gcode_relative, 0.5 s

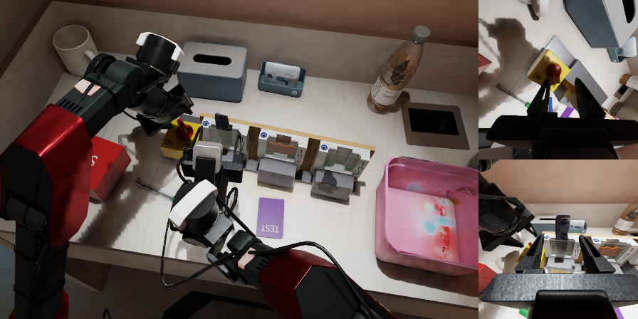R 391 102 161, 100 8 1, 8 -100 -1, 61. L 451 203 108, 44 -12 -89, 59 -71 38, 41. Camera 46 -7 692, 49 10 -86, 21 -98 0

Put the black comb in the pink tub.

T1 G91 G1 X35.4 Y1.4 Z5.2 A0.1 B0.1 C-0.1 S46.4
T2 G91 G1 X0.0 Y0.3 Z-0.1 A0.0 B0.0 C0.0 S41.8
